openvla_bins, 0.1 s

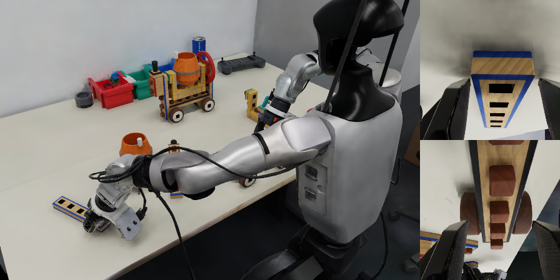R 137 17 937, -38 89 25, 59 44 -68, 44. L -261 187 808, -45 58 69, -49 49 -73, 47. Camera 625, 0 -82 -57

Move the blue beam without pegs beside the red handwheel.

128 128 128 128 128 128 141 129 128 129 128 129 128 142
